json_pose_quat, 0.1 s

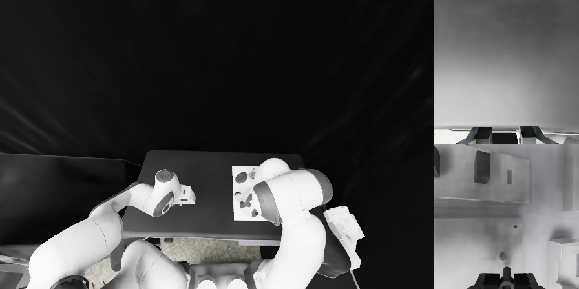R 374 -212 48, -2 -39 -92, -3 -92 39, 11. L 290 230 201, -1 0 -100, 0 -100 0, 21. Camera -77 38 1089, 66 -2 -75, -2 -100 1
{"right": {"position": [0.374, -0.212, 0.048], "rotation": [0.200, 0.980, -0.016, -0.008], "gripper": 0.011}, "left": {"position": [0.290, 0.230, 0.201], "rotation": [0.000, 1.000, 0.001, -0.003], "gripper": 0.021}}

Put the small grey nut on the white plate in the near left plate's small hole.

{"right": {"position": [0.385, -0.212, 0.040], "rotation": [0.208, 0.978, -0.020, -0.002], "gripper": 0.000}, "left": {"gripper": 0.022}}
